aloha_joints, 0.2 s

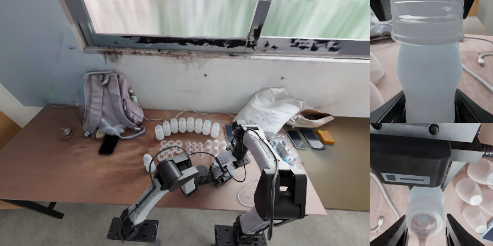R joints 2 93 74 -73 0 -113, 278 -218 118, -2 0 -100, 90 43 -2, 42. L joints -53 137 49 82 17 1, 273 -210 35, 34 -94 -9, -94 -34 0, 50. Camera -87 -3 799, 67 4 -74, 6 -100 0
[-0.920, 2.388, 0.854, 1.440, 0.301, 0.023, 0.51, 0.041, 1.618, 1.297, -1.270, -0.001, -1.969, 0.43]

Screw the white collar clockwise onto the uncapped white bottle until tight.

[-0.920, 2.388, 0.854, 1.440, 0.301, 0.021, 0.08, 0.041, 1.618, 1.301, -1.275, -0.001, -1.969, 0.32]
